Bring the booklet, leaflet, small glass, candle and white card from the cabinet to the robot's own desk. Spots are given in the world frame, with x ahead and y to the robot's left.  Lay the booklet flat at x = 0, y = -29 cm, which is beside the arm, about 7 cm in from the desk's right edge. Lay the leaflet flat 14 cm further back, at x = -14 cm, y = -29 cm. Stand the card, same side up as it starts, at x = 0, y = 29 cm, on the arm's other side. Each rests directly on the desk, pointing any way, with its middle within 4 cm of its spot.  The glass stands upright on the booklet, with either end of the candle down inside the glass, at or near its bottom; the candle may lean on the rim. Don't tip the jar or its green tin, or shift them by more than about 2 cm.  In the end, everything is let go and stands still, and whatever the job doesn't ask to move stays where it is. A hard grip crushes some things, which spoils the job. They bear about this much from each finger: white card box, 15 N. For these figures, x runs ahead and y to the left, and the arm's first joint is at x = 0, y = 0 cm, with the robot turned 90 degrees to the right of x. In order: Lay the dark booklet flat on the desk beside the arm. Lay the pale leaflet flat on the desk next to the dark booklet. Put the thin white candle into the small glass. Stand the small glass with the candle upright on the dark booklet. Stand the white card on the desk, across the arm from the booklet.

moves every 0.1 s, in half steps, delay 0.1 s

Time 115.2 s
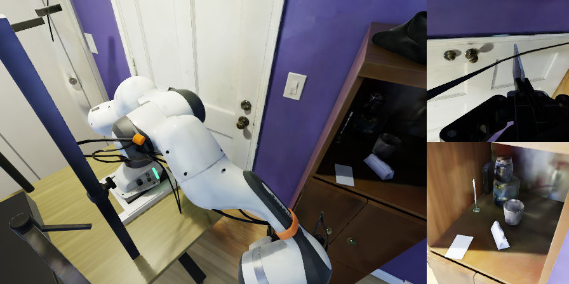C542 R545672343510539591496592461003e469575348

R241572554473418498497e488408558
R249548542483418496497e486412558
R266528534490420494497e486418556
R290512525496428493497e485424554
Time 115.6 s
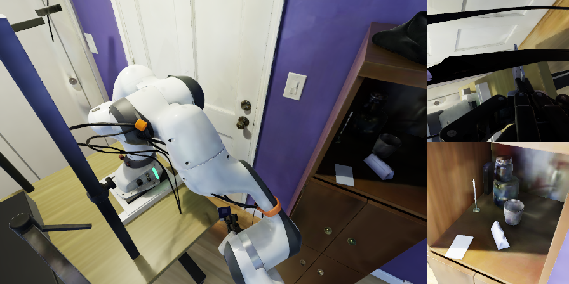C542 R503687348467549581514587453003e469567353

R324500519500436492497e484430550
R360490516504450491497e485438546
R405486514504464491497e488448539
R444486514502478489497e491458533
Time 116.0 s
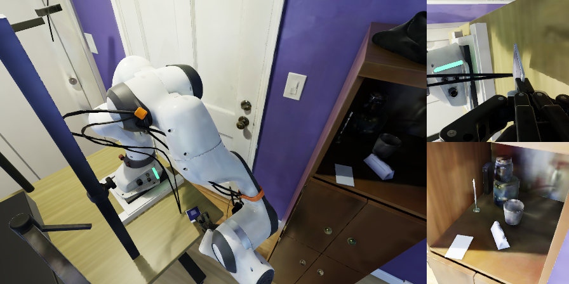C542 R483688349448548570525588459003e468563356

R470488513500488490497
R482490512498494492497
R486490511498496492497
R488492509498496492497
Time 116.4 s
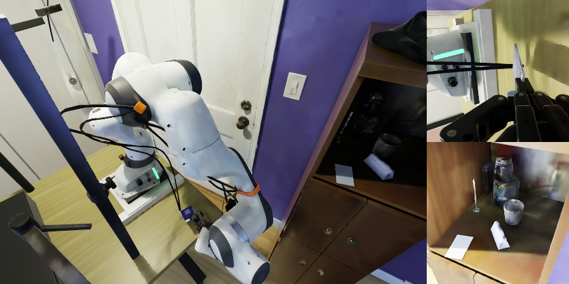C542 R479688349444548568528588461003e468560358

R488492509498496492497
R490492510501496494497
R492492512
R496496509
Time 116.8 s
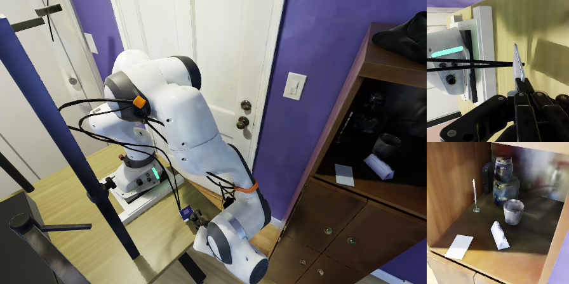C542 R478687350444550567531587461003e467559359

R499500504
hold
R504504499
R504504499
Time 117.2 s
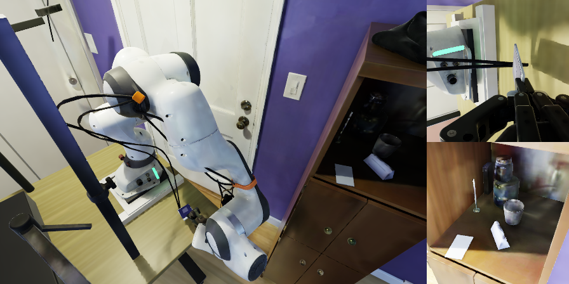C542 R477686350444550566532587462003e467557360

R506504499
R506504501
R506504501
R506504501
R506504499
R506504499
R504504499
R504502499
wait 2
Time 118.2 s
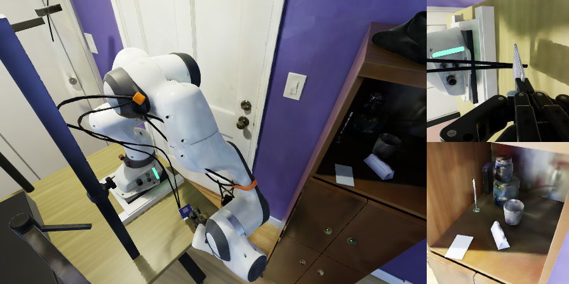C542 R477687351445550567532587462003e467558360

hold
hold
R500516500
R498532500
R498544500
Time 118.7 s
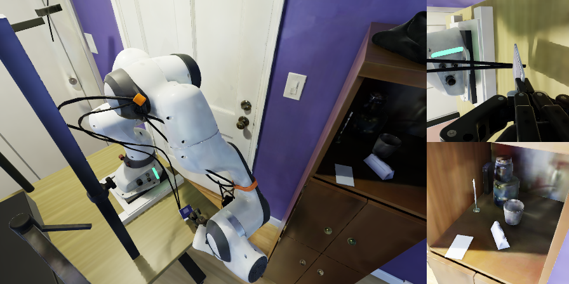C542 R478688350445550567532587462003e468559359

R500550500
R500538500
R502524500
R503510497498500498517
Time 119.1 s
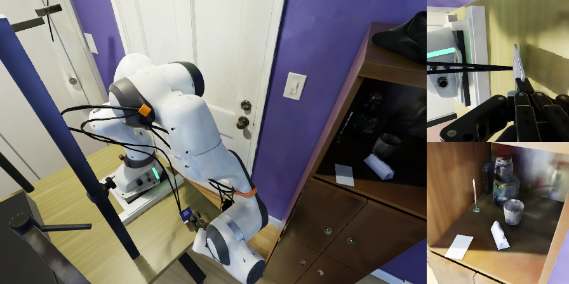C542 R477694351444549567531587462003e469562358

R503504497498500498517
R503500497498500498515
R502500500498500498506
hold
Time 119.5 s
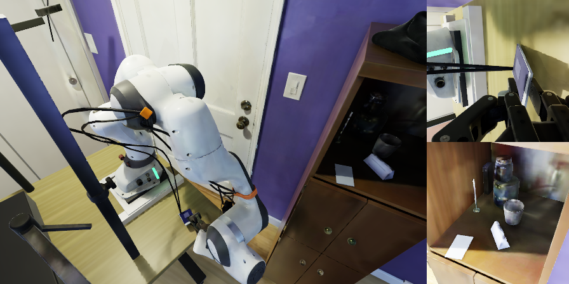C542 R478694350445550567532587462021e470563357

hold
R498498502
R497496503
R497496503
R497496503
R497496503
R505512493
R513526483
R528528467
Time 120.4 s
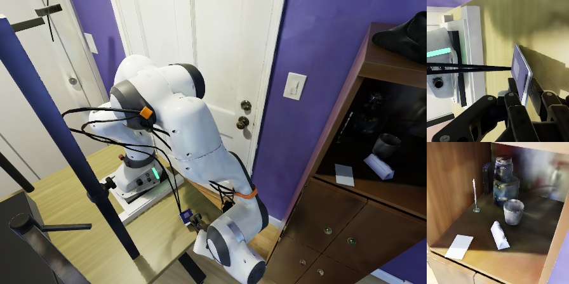C542 R478695350445551566533586461021e470563357

R539526453
R535522456
R540482448505500505500
R545442443508500507500
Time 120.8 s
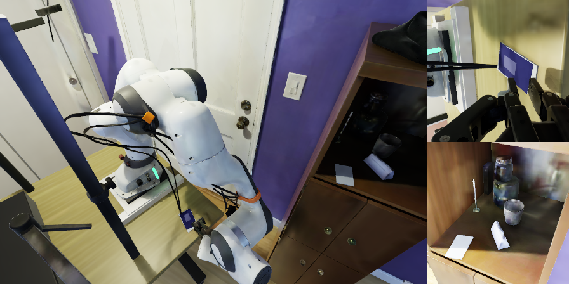C542 R482697345446553565534585459021e471565356

R537444451506500507500
R525462464505500505500
R508484482505500505500
R499496494506500507500
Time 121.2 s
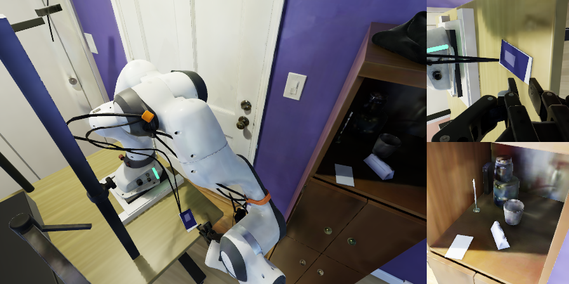C542 R488690339446553565535585460021e471566355

R495500497506500507500
R495500497506500507500
R499502494503500505500
R499504494
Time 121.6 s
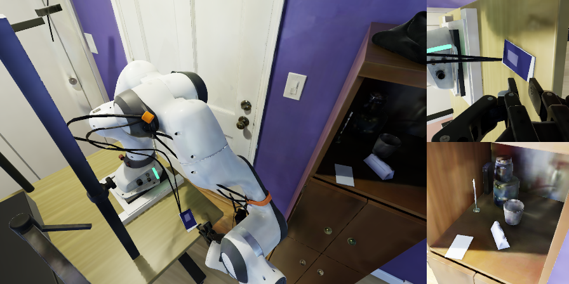C542 R487689339445551567533586461021e471567355

R501504494
hold
hold
hold
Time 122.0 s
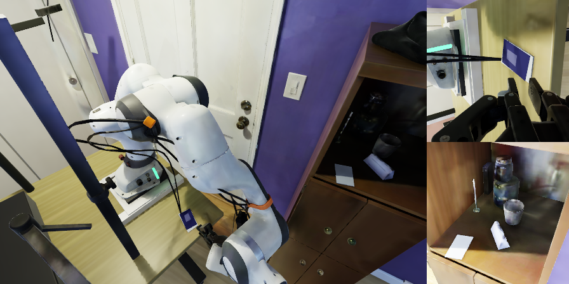C542 R488690338445550567532587462021e472569354

R498496500
R496498501
R496498501
R496498501
R496498501
R496498501
R498498502
R498498502
R498498502
R498498502
R498498502
R498498502
R498498502
R515496505499502496500e500496502
R563494507496510489500e501496506
R635486510493520475500e506496509
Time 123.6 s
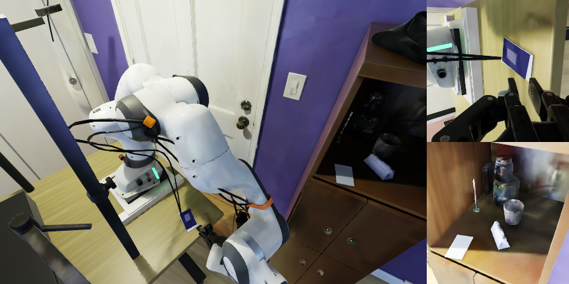C542 R488690338445550567532587462021e472569354

R720472514489534459500e509496512
R794446517488546445500e514498515
R731452508493536457500e513502512
R758424510496540452500e515504511
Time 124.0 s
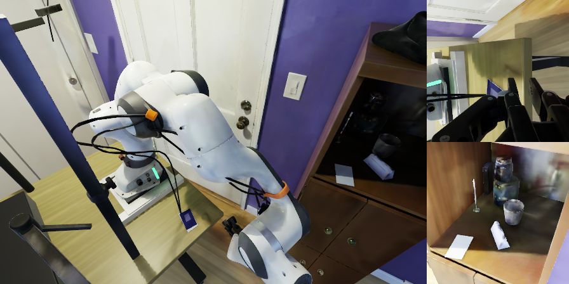C542 R516684342464561570541578453021e472567356

R787390514502548444500e514506509
R729414508503540456500e513512503
R748372510508542451500e516510507
R759336514513546448500e516510509
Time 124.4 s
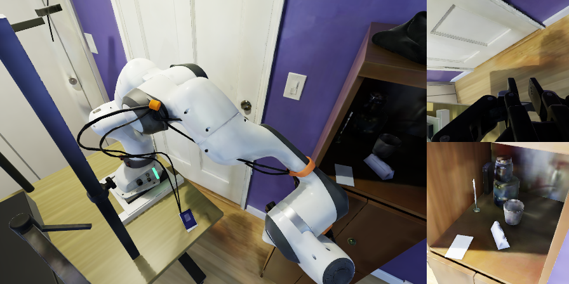C542 R556667346496567574549566443021e474565359

R702372508514538458500e513512503
R696346509515536458500e513512505
R680338508520534459500e513512505
R669336507522534460500e515514505
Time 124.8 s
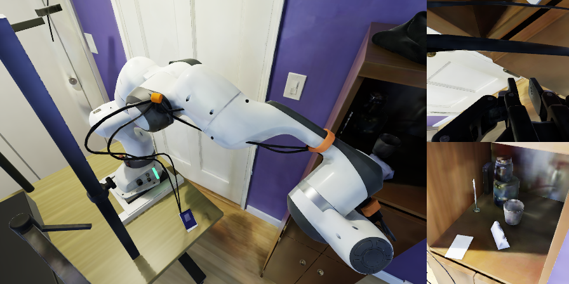C542 R583645350521560577553559439021e475564361

R627372499518526470500e513514501
R580426491512518481500e510514498
R546472484508514490500
R530498479505512495500
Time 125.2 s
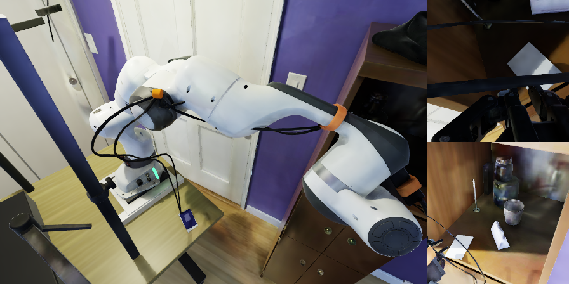C542 R599625353536551578555556438021e476564362

R524504480505510497500
R522506481505510497500
R522504481505508497500
R519506484503506497500
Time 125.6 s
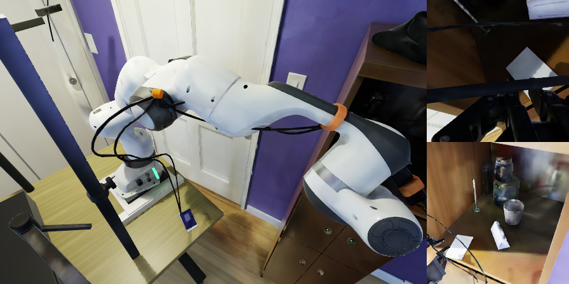C542 R600625353538550578554556438021e476564362

R513506485
R510504490
R505500495
hold
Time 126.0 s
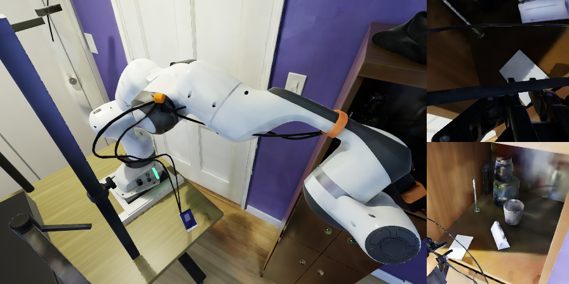C542 R602626350540548578554556437021e476566361

hold
R499498504
R497500505
R497502503
